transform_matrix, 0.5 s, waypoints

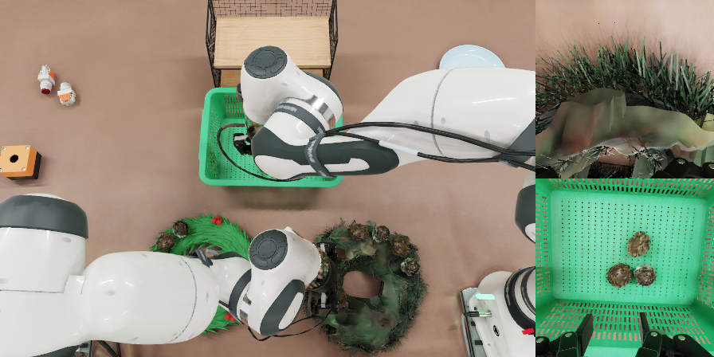R 324 20 137, -3 -1 -100, 4 -100 1, 52. L 48 -141 37, -2 -44 -90, 100 -4 0, 89. Camera -83 5 1051, 36 1 -93, -1 -100 -2
right matrix: 0.999 0.044 -0.027 0.324 0.044 -0.999 -0.010 0.020 -0.027 0.009 -1.000 0.137; gripper: 0.052
left matrix: 0.040 0.999 -0.016 0.048 0.898 -0.043 -0.438 -0.141 -0.438 0.003 -0.899 0.037; gripper: 0.089

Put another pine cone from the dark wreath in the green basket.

right matrix: 0.966 0.241 -0.093 0.235 0.234 -0.969 -0.078 -0.101 -0.109 0.054 -0.993 0.161; gripper: 0.058
left matrix: 0.038 0.999 -0.016 0.049 0.908 -0.041 -0.416 -0.134 -0.416 0.002 -0.909 0.021
